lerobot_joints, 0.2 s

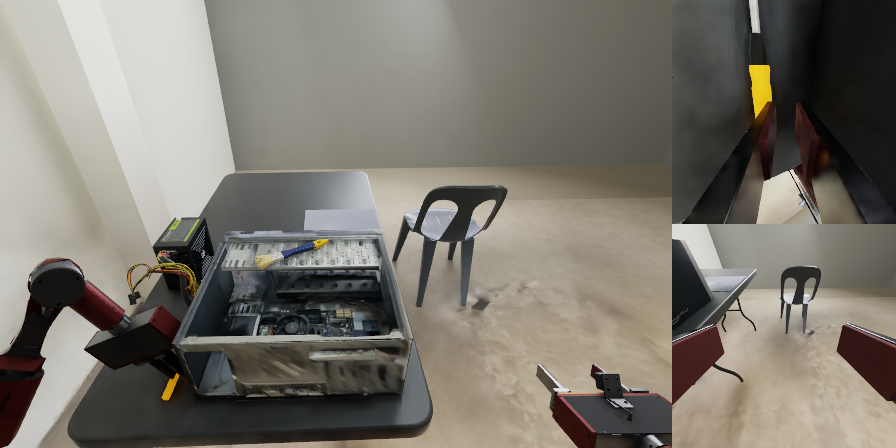R joints 80 -71 -72 -135 26 58 1, 427 -415 110, 94 1 -35, 1 -100 -1, 92. L joints -114 -79 104 -115 -49 119 -42, 486 337 35, 1 -43 -90, 2 -90 43, 15. Torso joints 463. Base. Camera 87 1 643, 85 0 -53, 0 -100 0
{"right_j1.pos": 79.6, "right_j2.pos": -71.2, "right_j3.pos": -72.1, "right_j4.pos": -135.2, "right_j5.pos": 25.8, "right_j6.pos": 58.0, "right_j7.pos": 1.3, "right_grip.pos": 100, "left_j1.pos": -113.8, "left_j2.pos": -78.5, "left_j3.pos": 104.0, "left_j4.pos": -115.1, "left_j5.pos": -48.7, "left_j6.pos": 119.2, "left_j7.pos": -42.1, "left_grip.pos": 17, "t1.pos": 463.0, "forward.pos": 0.0, "left.pos": 0.0, "turn_left.pos": 0.0}

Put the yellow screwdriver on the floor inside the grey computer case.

{"right_j1.pos": 79.6, "right_j2.pos": -71.2, "right_j3.pos": -72.1, "right_j4.pos": -135.2, "right_j5.pos": 25.8, "right_j6.pos": 58.0, "right_j7.pos": 1.3, "right_grip.pos": 100, "left_j1.pos": -115.2, "left_j2.pos": -77.5, "left_j3.pos": 103.9, "left_j4.pos": -115.4, "left_j5.pos": -49.3, "left_j6.pos": 121.1, "left_j7.pos": -42.8, "left_grip.pos": 35, "t1.pos": 463.0, "forward.pos": 0.0, "left.pos": 0.0, "turn_left.pos": 0.0}
